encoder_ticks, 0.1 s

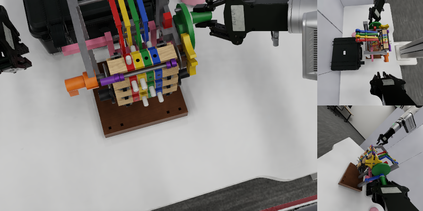R joints 24 96 -109 -50 -50 -53 20, 445 -101 223, 45 82 -37, 64 -1 77, 20. L joints -67 -89 91 55 -59 -106 65, 420 182 284, 2 -17 -99, -100 0 -2, 18. Camera 110 69 822, 32 -9 -94, -27 -96 0
2321,3145,811,1484,1476,1441,2273,20,1284,1038,3088,2679,1382,843,2792,18

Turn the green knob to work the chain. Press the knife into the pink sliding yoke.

2316,3150,811,1488,1476,1438,2265,7,1284,1038,3088,2679,1382,843,2792,17
